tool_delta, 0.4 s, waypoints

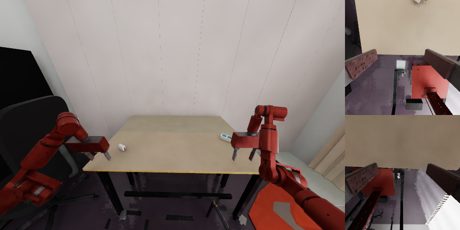R 413 474 414, 0 100 -5, 100 0 0, 94. L -426 467 413, 0 98 21, 100 0 0, 94. Base. Camera 554, 0 42 91, 100 0 0

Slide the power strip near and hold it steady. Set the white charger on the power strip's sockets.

R500500501500501500500 L500500499500500500499 B520494510
